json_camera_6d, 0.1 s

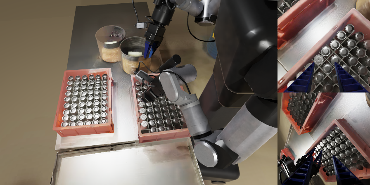R 42 -178 838, -39 83 40, 51 -17 84, 46. L 31 20 848, -41 24 88, 60 -66 46, 48. Camera 860, 0 -57 -82
{"right": {"position": [0.042, -0.178, 0.838], "rotation": [-0.763, -0.538, 0.358, 0.513, -0.168, 0.841], "gripper": 0.046}, "left": {"position": [0.031, 0.020, 0.848], "rotation": [-0.691, -0.712, -0.127, 0.596, -0.660, 0.457], "gripper": 0.048}}

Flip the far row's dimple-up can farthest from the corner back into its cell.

{"right": {"position": [0.042, -0.178, 0.838], "rotation": [-0.763, -0.538, 0.358, 0.513, -0.168, 0.842], "gripper": 0.046}, "left": {"position": [0.024, 0.027, 0.872], "rotation": [-0.692, -0.713, -0.109, 0.602, -0.654, 0.458], "gripper": 0.047}}
